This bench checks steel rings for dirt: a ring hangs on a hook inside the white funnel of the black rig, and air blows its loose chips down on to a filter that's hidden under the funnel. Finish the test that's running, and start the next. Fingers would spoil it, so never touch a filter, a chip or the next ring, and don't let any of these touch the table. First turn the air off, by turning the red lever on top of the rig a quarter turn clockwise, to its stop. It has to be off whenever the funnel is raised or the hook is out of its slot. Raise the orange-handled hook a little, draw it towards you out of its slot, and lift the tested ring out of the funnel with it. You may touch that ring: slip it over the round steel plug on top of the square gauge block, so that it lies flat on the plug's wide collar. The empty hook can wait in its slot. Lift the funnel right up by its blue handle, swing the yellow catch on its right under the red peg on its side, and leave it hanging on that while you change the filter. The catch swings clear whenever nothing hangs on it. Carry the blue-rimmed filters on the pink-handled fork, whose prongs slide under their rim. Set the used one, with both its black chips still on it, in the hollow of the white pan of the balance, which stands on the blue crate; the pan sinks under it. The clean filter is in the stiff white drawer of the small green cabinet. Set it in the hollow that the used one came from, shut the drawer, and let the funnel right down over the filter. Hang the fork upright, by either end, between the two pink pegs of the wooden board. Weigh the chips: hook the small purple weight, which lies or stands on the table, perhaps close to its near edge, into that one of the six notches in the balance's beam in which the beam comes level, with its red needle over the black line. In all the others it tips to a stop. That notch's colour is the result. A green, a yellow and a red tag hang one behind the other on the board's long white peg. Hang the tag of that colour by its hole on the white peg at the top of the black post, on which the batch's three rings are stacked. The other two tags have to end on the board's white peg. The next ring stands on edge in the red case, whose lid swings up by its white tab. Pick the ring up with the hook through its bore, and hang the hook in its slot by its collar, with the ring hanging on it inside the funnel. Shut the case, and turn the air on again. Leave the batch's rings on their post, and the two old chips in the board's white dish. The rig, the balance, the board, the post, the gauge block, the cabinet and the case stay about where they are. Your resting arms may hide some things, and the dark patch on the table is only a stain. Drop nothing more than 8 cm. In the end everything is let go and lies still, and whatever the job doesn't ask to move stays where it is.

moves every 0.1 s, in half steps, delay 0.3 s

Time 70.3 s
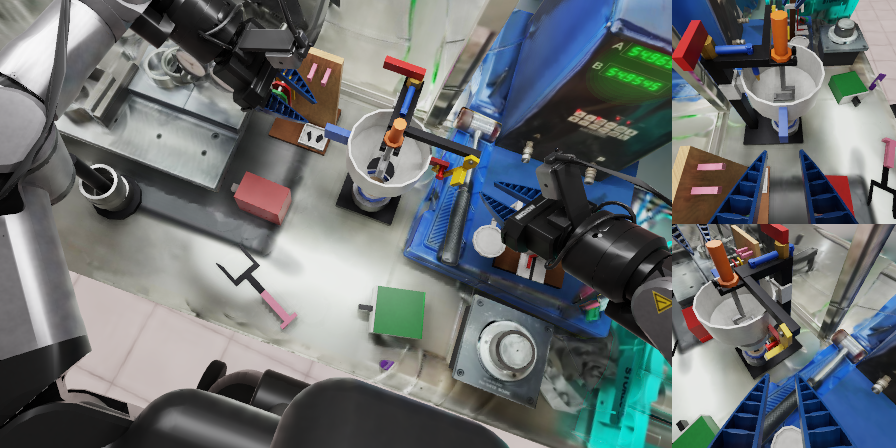C575 R568656306457563565583500556025e615594200 L500656337572564473465500406032e431603295

R499492498 Le504488498
R501492497 Le504488500
R502492499 L496502502
R500494500
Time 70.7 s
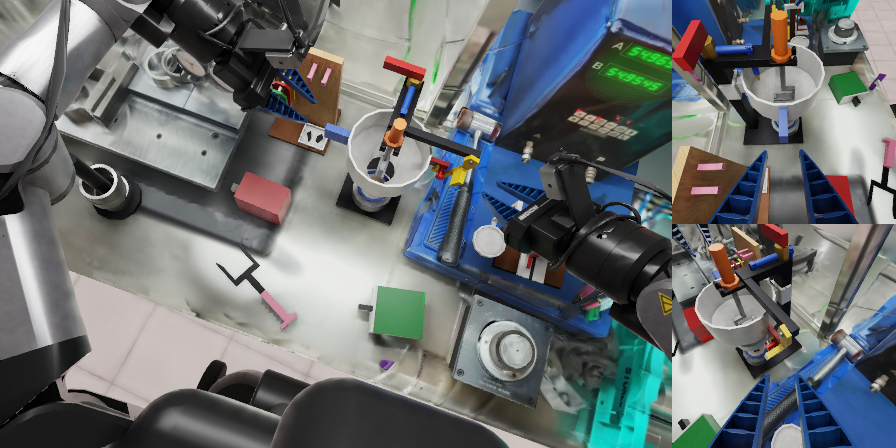C575 R568655306457563565583500556025e615593199 L500656337573563473465500406032e431603295

hold
hold
hold
hold
